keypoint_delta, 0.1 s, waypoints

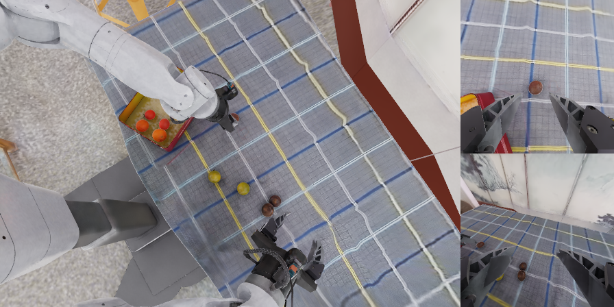R 146 632 -38, 56 56 61, 74 0 -68, 79. L -11 808 282, 33 93 15, 56 -7 -82, 49. Camera 878, 0 98 20, 100 0 0

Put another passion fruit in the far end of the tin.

L508532507497502504501501496
